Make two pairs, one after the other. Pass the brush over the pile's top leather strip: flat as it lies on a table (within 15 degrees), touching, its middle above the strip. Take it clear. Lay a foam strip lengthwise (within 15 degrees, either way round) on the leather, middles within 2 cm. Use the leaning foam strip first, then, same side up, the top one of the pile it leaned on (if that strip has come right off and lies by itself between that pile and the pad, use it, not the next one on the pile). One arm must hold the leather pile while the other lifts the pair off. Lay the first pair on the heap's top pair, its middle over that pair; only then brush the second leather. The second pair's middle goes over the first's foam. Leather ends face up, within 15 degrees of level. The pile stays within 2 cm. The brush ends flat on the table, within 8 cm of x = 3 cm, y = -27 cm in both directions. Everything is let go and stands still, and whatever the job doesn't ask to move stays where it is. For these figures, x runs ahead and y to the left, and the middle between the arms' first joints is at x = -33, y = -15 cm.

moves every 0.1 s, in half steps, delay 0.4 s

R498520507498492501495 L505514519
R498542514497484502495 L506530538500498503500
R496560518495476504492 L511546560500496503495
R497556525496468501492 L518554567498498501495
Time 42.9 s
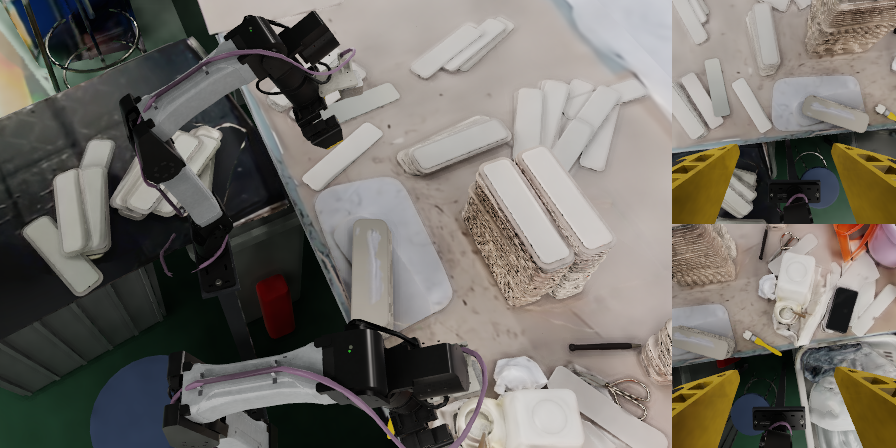C559 R536734321547587515527501404094 L499732443545589509531494405095

R499548528496464495492 L522554569498500501500
R500542530498462494492 L525550569499500498495
R500542533500462493492 L527548568500500497495
R500540533501460494492 L525550569500500497500
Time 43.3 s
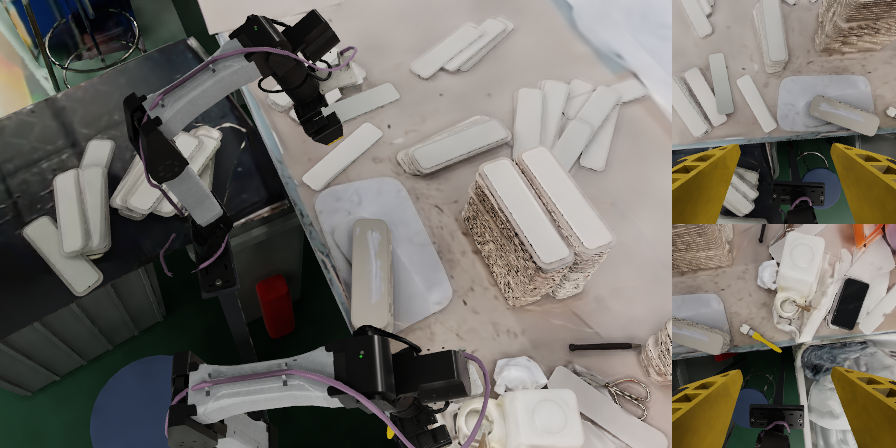C559 R535742321541590515532501405086 L499737450542590511535495407092

R501524527502470493492 L521534547
R501524527501470494492 L520536550500502497500
R499528528502468496492 L520540553499502498500
R496540531500464500492 L520550565497498500500
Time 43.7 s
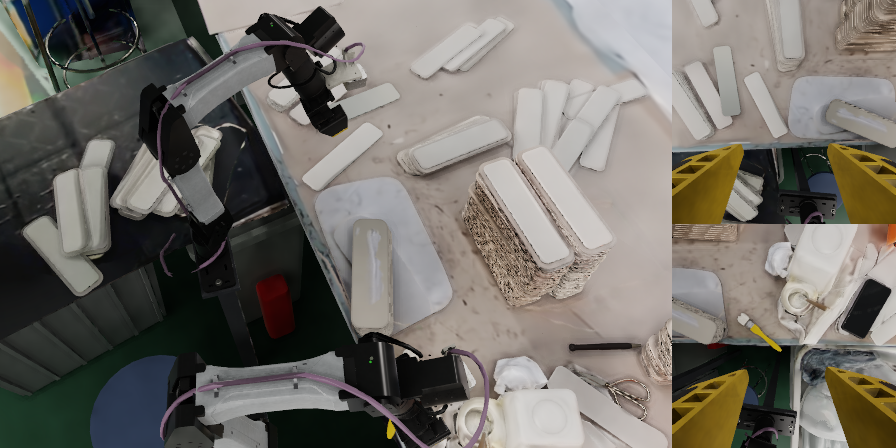C559 R534752324536592518546500411075 L501747461539591511539495408086

R495528524502470499492 L516542548
R497532525502470499492 L516540548499500498495
R498538527501468502492 L517540552499500498495
R496550531500464503492 L518550567498498501495
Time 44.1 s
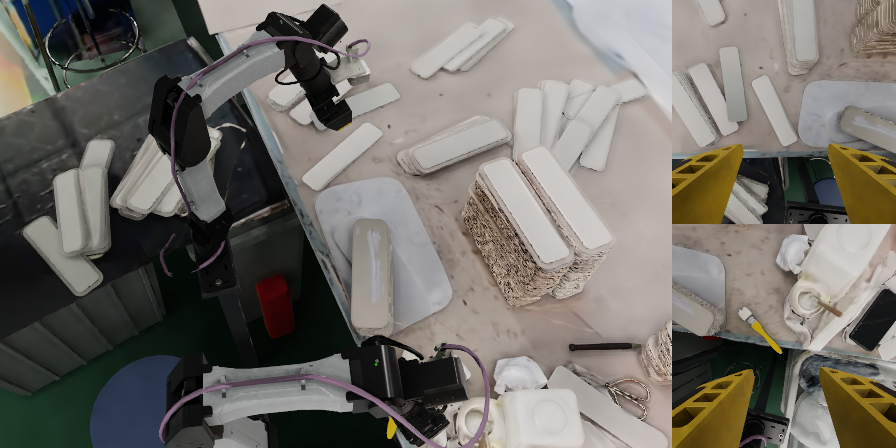C559 R533758326533592521557499418063 L503753470538592513541496409086

R498538527501470502492 L516542551
R497538525501470502492 L518532554500498497500
R498540527501468502492 L522522561504498495500
R493550530501464504492 L523532576505496496500
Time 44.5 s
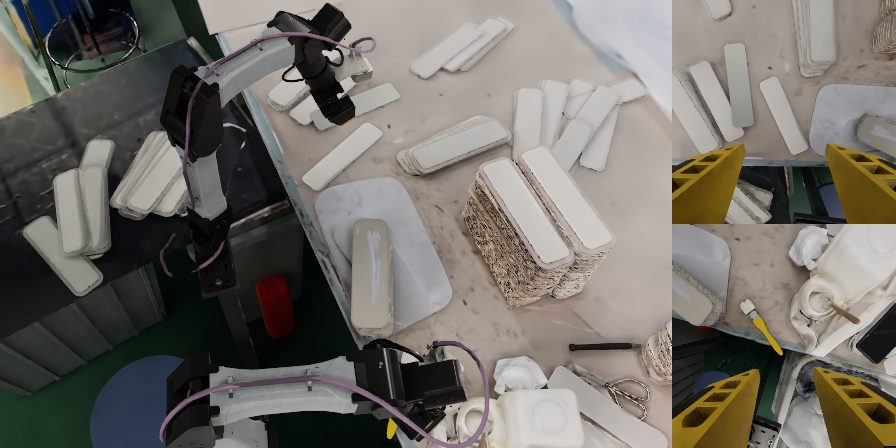C559 R532764328530593524567498425052 L505760479536592513543496410081

R493540528502470506493 L519528558
R492540526501470504500 L518532557502498499500
R495542526502468503500 L517528562502498499500
R490556530501464504500 L519536578503496500500
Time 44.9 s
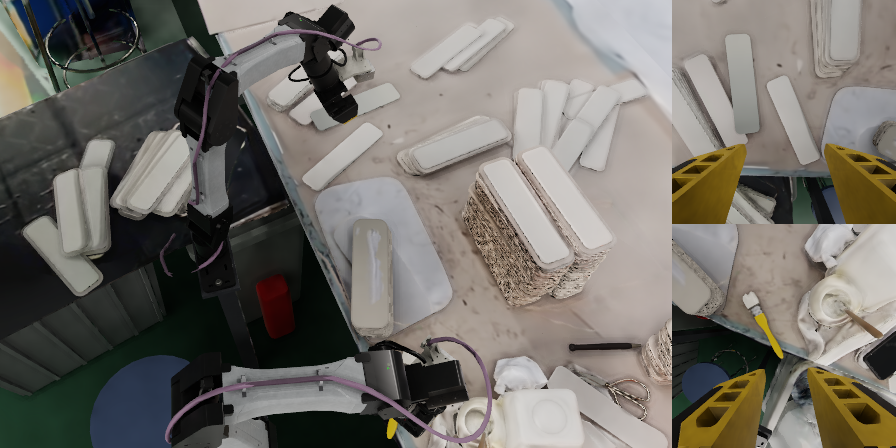C559 R531771330525593525575497434040 L506768487533593512546495411080

R492544526502472506500 L513530560
R492542526501472504500 L511532554
R493538528502474503500 L510524550503498500500
R489544526502472506500 L512524556
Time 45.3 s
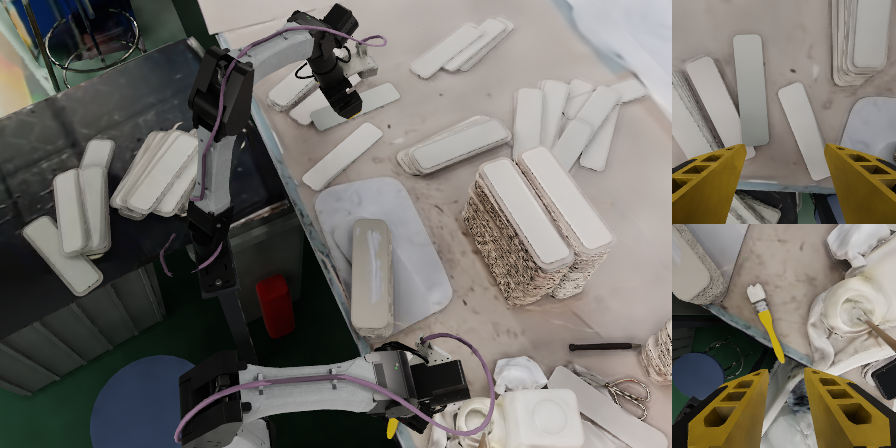C559 R530777332520594526583498445035 L509775496532594513548495412080

R488542524502476506500 L509526551
R490534520504478505500 L506524541501498502500
R489522518504484502500 L506512528
R489520518504486505500 L507508525
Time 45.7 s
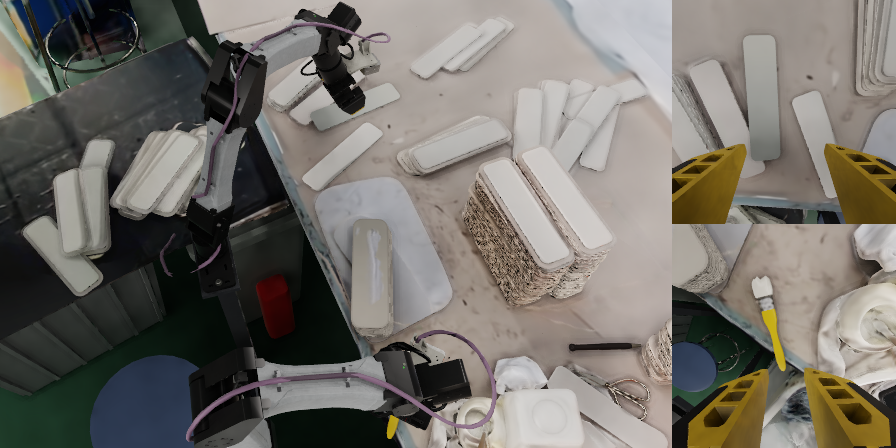C559 R530783334516595526588498453035 L510780503531594513549496413080

R489520518504486505500 L505506524
R488522517503486508500 L504510525
R487522515503486508500 L503512523
R484522515503488508500 L501514522500498500500
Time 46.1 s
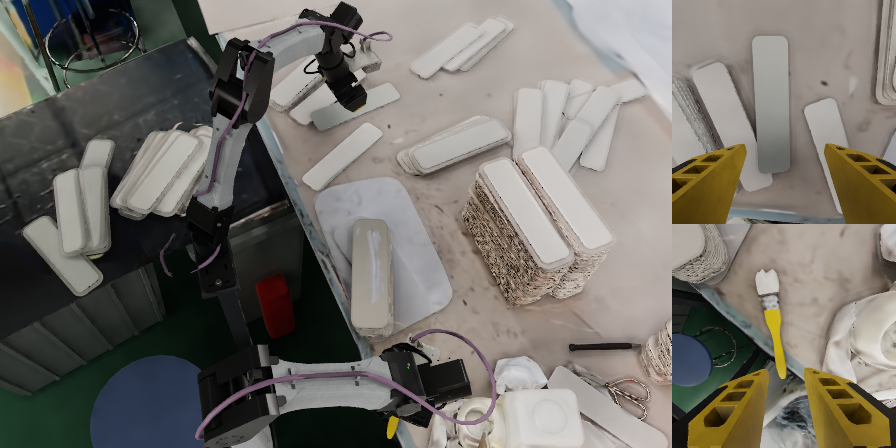C559 R529789336512596526592499462035 L511785509530594514551496414080

R482522516503488508500 L503512523
R482520516505488506500 L503510520
R485514514504490505500 L503506518
R486510511504492505500 L503502513
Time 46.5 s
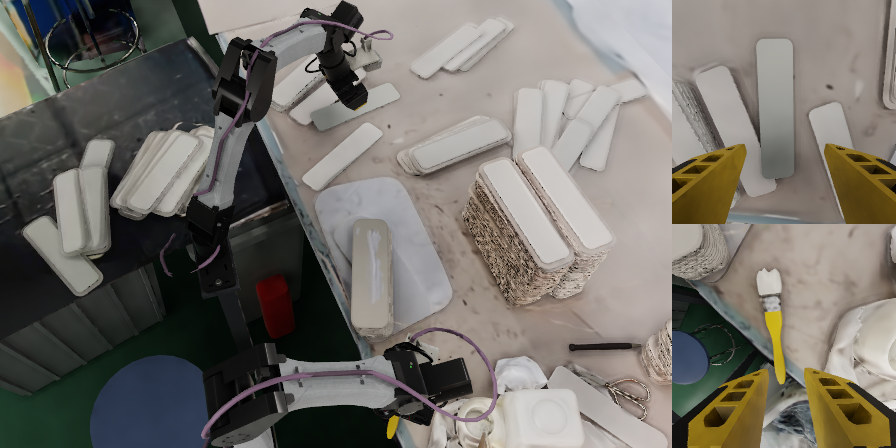C559 R529791336511596526594499465035 L512786511530594514551497414080

R486506511505494506500 L501500512
R483506511505494506500 L500500510
R483506511503494508500 L499502508
R484506509503496508500 L499504506
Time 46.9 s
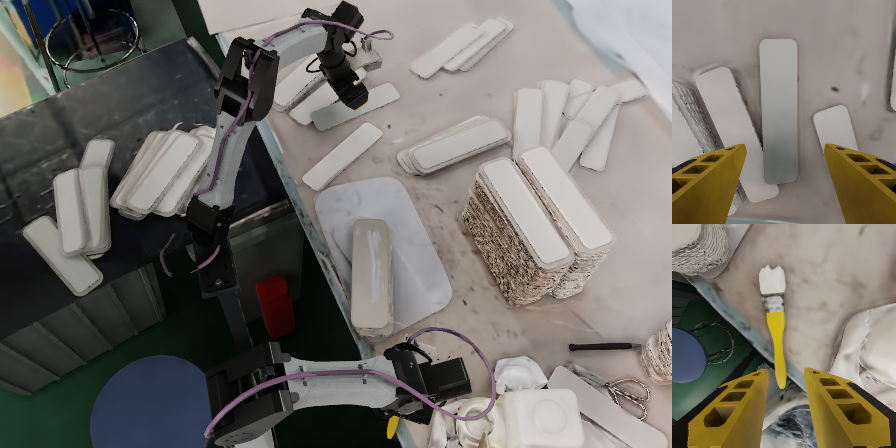C559 R529793337510596526595499468035 L512787513530594514551497414080

R488504507502496506500 L500504503
R492502503
R496500501
R497500500
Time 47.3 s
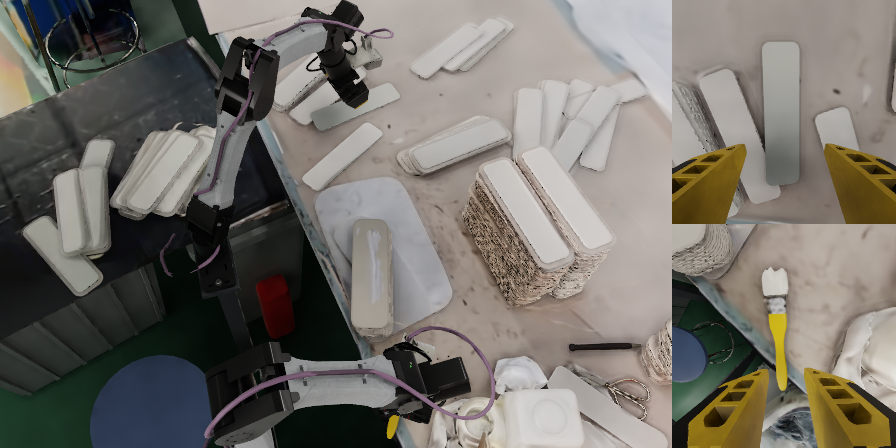C559 R528793338509596528595499469035 L512787514530594515552497415080

R497500500
hold
hold
hold
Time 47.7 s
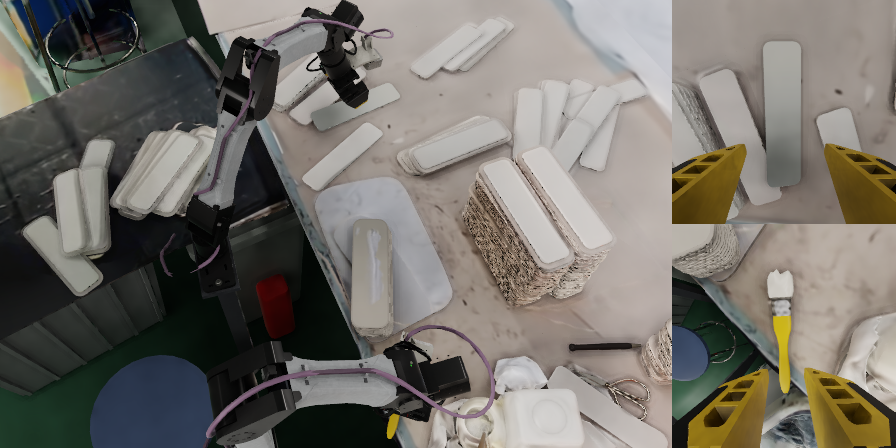C559 R528794339508595529596501471035 L512788514530594515552497414080

R501510502 L515506506498500504500
R501520504 L528512514499500508500
R502536509 L548526526498500517495
R506542511 L551538521497498522495
R510532510 L540536507494498522500
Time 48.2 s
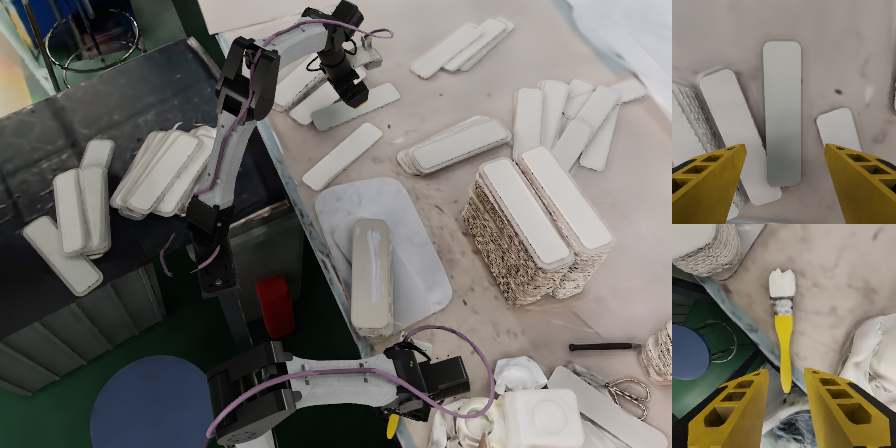C559 R527794339507596529596502471035 L512788515530594515552497414080

R513526507501504494500 L516546488492496519500
R516522505502504493500 L496544485492494516500
R512522503501504494500 L494542489494494512500
R511520502501504494500 L499542496497496510500
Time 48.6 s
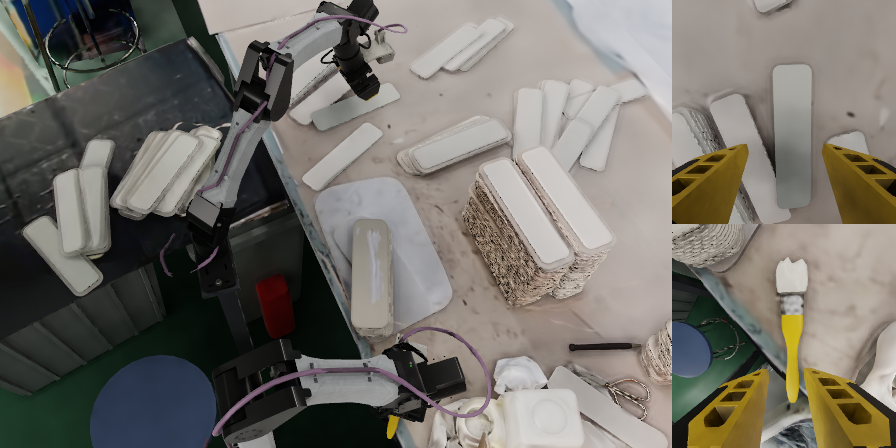C559 R525799339504596528596504473035 L521790522526595517551501414075

R511514502501504494500 L500534497499496508500
R511512502502504496500 L502526499501496504500
R510510503 L503520500
R508512501 L504520499
